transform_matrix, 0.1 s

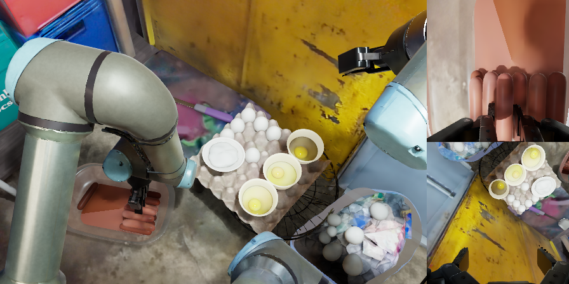R 371 -264 727, 48 -1 -88, -2 100 -2, 87. L 382 216 47, -44 11 -89, 87 -21 -45, 26. Camera -17 16 1232, 46 -3 -89, -4 -100 1
right matrix: -0.879 -0.023 0.476 0.371 -0.029 1.000 -0.007 -0.264 -0.475 -0.020 -0.880 0.727; gripper: 0.087
left matrix: 0.236 0.868 -0.437 0.382 0.972 -0.211 0.106 0.216 0.000 -0.449 -0.893 0.047; gripper: 0.026

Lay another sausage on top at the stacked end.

left matrix: 0.236 0.865 -0.443 0.382 0.972 -0.211 0.106 0.216 -0.002 -0.455 -0.890 0.050
